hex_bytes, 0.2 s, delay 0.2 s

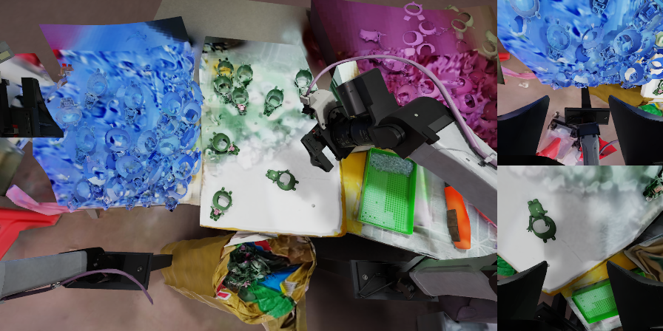R 194 528 233, -34 89 31, 68 0 74, 87. L -430 394 217, 0 90 44, 100 0 -1, 87. Camera 705, 0 94 34, 100 0 0

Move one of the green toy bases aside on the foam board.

80671D88F85D801764000800800800800800800000
